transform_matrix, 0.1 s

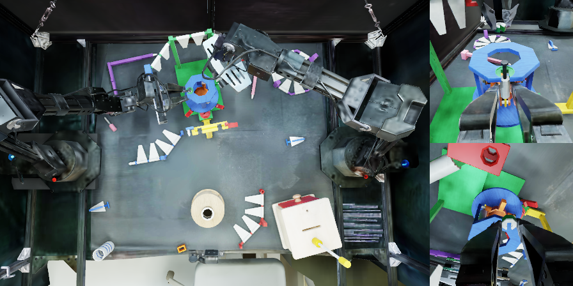R 220 -26 171, -3 7 -100, -83 -56 -2, 17. L 200 66 116, 19 -97 -14, -98 -19 0, 11. Camera -20 6 857, 9 -2 -100, -1 -100 2
right matrix: 0.562 -0.826 -0.029 0.220 -0.823 -0.563 0.073 -0.026 -0.077 -0.017 -0.997 0.171; gripper: 0.017
left matrix: 0.023 -0.981 0.193 0.200 -0.133 -0.195 -0.972 0.066 0.991 -0.003 -0.135 0.116; gripper: 0.011

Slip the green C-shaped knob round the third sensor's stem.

right matrix: 0.481 -0.877 -0.020 0.218 -0.871 -0.480 0.101 -0.008 -0.098 -0.032 -0.995 0.178; gripper: 0.000
left matrix: 0.024 -0.981 0.193 0.200 -0.132 -0.195 -0.972 0.066 0.991 -0.002 -0.135 0.116; gripper: 0.000
